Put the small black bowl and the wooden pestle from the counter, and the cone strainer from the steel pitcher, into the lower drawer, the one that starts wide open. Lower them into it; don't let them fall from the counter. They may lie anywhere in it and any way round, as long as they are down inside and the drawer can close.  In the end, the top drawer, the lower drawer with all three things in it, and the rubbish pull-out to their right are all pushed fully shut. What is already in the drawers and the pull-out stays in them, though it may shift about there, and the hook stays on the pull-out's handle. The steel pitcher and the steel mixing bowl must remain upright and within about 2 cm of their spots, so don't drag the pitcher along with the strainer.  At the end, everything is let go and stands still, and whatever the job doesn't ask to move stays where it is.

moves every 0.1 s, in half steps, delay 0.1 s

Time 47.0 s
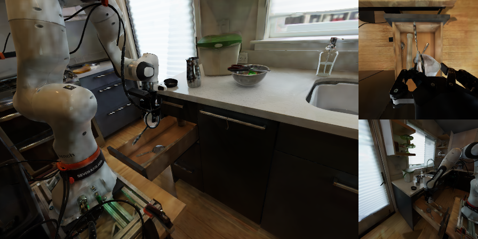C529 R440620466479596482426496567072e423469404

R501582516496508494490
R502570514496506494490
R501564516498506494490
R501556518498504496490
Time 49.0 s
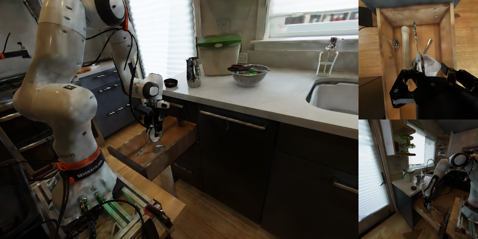C529 R439644468477595478429500571072e430484421

hold
hold
hold
hold
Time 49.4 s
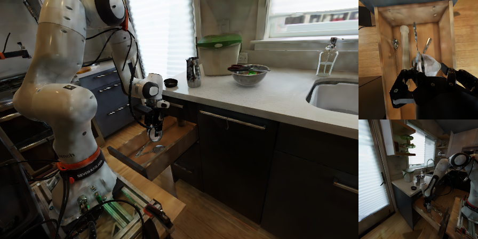C529 R439644468478595479430500571072e430484421

R500498496
R500498496
R502498496
R502498494
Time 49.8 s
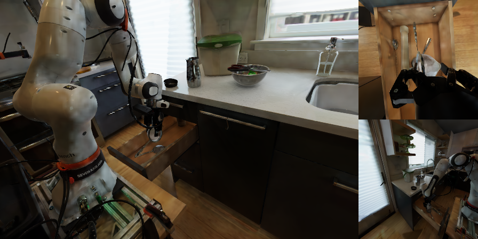C529 R439644468478595478430500571072e430484421

R504498494
R504498494
R504498496
hold
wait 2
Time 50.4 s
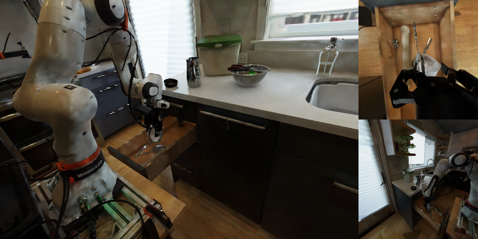C529 R439644468478595478430500571072e430484421

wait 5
R500504500
R500508500
R500520500
R500532502
R500546502
R500558502
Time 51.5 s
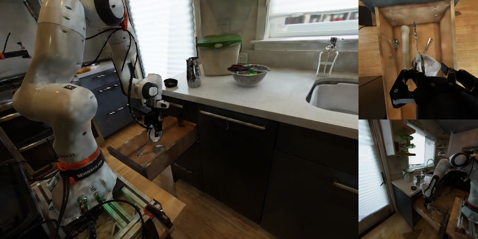C529 R439646467479595478430500571072e430485421

R500550504
R500550508
R500546514
R501544516
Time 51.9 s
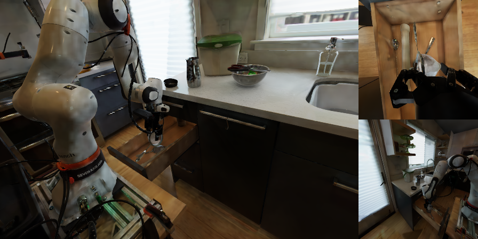C529 R439650465479595478430501571072e431487423

R501538518
R501536518
R499536516
R499538516
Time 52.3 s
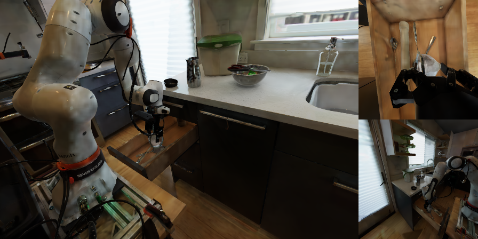C529 R439653466479595478430501571072e431490425

R499538516
R499534516
R499530516
R499528516
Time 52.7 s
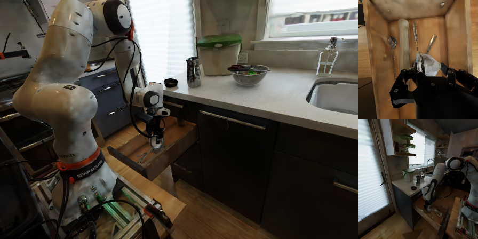C529 R439656466479595478430501571072e432492426

R499524516
R498524514
R498524514500498504514
R498524514500498504513
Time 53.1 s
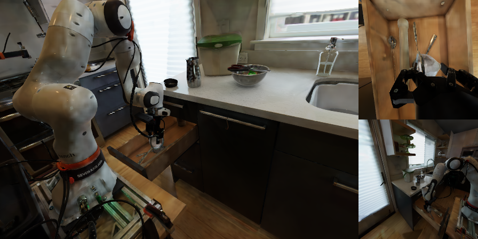C529 R440656466479595478430501572072e432492427

R498524512500498504513
R498522508500498504508
R498510504
hold
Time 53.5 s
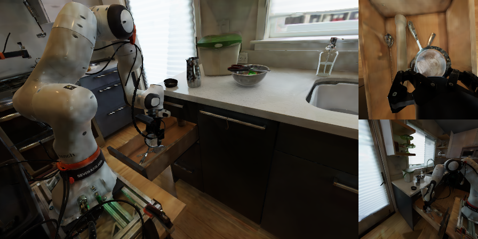C529 R439660468479595478430501571085e433495428

R502490500
R502488498
R500488498
R498488496
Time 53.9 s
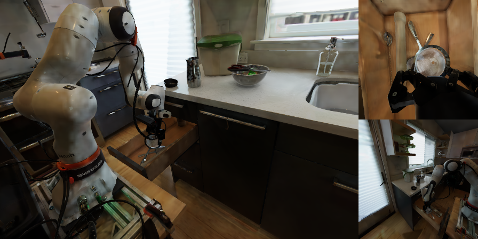C529 R440661468478595478429500571085e434496429

R496488498
R496490496
R496492494
R496494490
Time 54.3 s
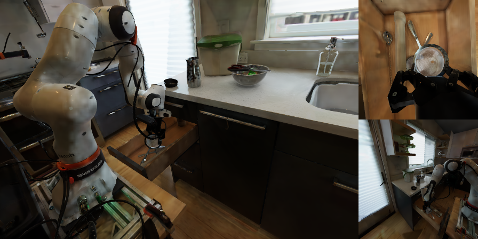C529 R440660469478595479429500571085e434496428

R496496490
R498498492
R498498496
hold
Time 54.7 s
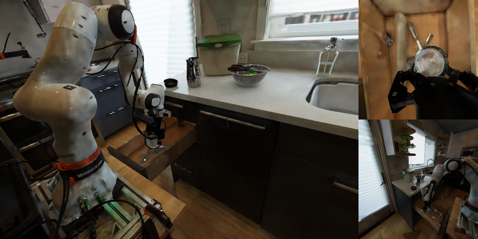C529 R439659468478595478429500571085e434495428

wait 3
R502488502
R502474502
R504436504
R504402504
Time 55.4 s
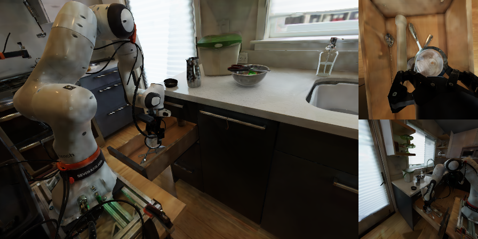C529 R439657468478595478429500571085e433492426

R506370510502500496500
R508352512504500494500
R509346518508498490500
R507348522510498486500
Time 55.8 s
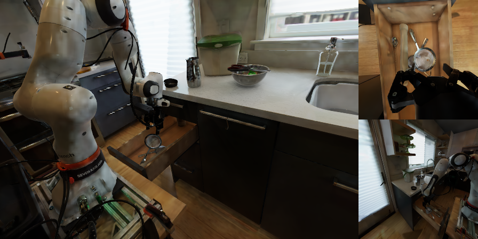C529 R440637472478595480428498570085e429481418

R505352526513496482500
R503354530513496482500
R503356532513496482500
R505358534513496482500
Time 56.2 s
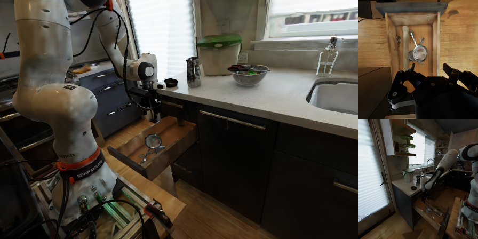C529 R441618477484598486426498567085e423471406

R509360536513498482500
R511362538513498482500
R512368546513498482500
R514374556511498482500
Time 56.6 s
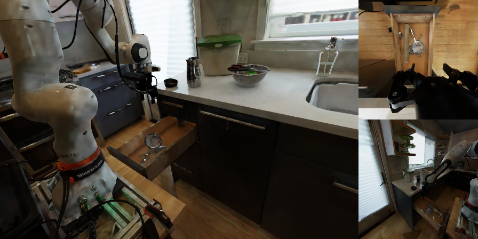C529 R442594483493599493424499564085e417463393

R520382571511500482460
R523390583509500480460
R531402597507502480460
R534414609505504478466
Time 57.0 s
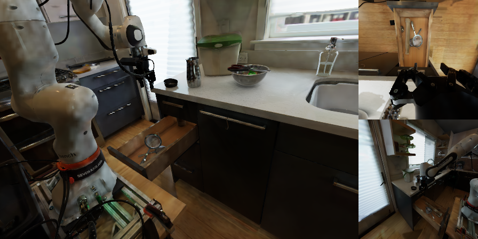C529 R444578490500600498423501563069e414461388

R536434613503504480475
R538456617501506480484
R538474617501506482493
R542484619499506484500
